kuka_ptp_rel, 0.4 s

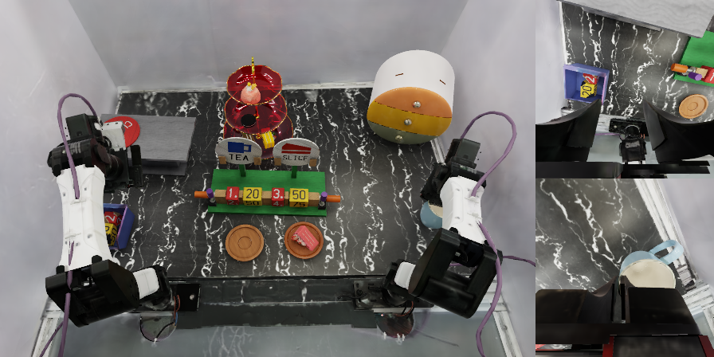R joints -25 70 48 -39 3 6, 236 -427 97, 41 -27 -87, -55 -84 0, 6. L joints 18 70 73 -67 4 8, 237 370 202, 45 7 -89, 15 -99 0, 66. Camera -189 3 940, 51 1 -86, -1 -100 -2

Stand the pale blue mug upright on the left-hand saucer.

R: GRIP(0.0)
L: PTP_REL {A1 -0.11, A2 0.06, A3 0.21, A4 -0.19, A5 -0.05, A6 -0.09}
L: GRIP(66.1)
